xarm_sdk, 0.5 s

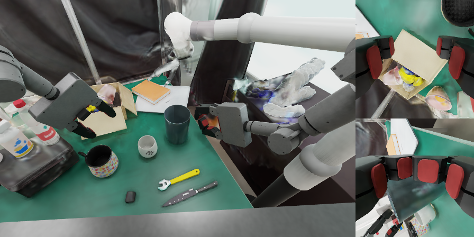R 721 -137 106, 64 55 -54, -49 -25 -84, 0. L 656 317 172, 37 -10 -92, -63 70 -33, 106. Base. Head -3 48. Camera 135 -5 766, 67 -4 -74, -5 -100 0
right.set_servo_cartesian([720.6, -136.7, 106.2, -122.8, 6.4, -53.6])
right.set_gripper_position(0)
left.set_servo_cartesian([655.6, 317.1, 171.6, -160.2, 11.5, -134.2])
left.set_gripper_position(850)
base.move(0.0, 0.0, 0.0)
head.move(-3.0, 48.0)

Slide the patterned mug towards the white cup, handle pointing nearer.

right.set_servo_cartesian([720.5, -136.8, 106.2, -122.9, 6.4, -53.7])
left.set_servo_cartesian([562.8, 399.5, 137.3, -177.1, 9.2, -125.8])
left.set_gripper_position(847)
